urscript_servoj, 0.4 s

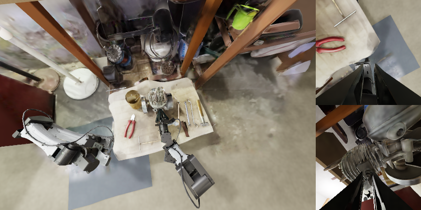R joints 47 82 8 73 25 116, 281 -112 168, 93 37 -1, -17 41 -90, 22. L joints -108 44 44 -75 -2 -8, -39 175 138, -5 -27 -96, -98 17 0, 26. Camera 136 -127 877, 25 5 -97, 20 -98 0
servoj([0.8267, 1.4374, 0.1467, 1.2816, 0.4433, 2.0320]) # right
rq_move(199) # right
servoj([-1.8864, 0.7695, 0.7709, -1.3020, -0.0334, -0.1377]) # left
rq_move(188) # left

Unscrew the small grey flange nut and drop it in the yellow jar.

servoj([0.8250, 1.4332, 0.1445, 1.2785, 0.4390, 2.0319]) # right
rq_move(242) # right
rq_move(190) # left
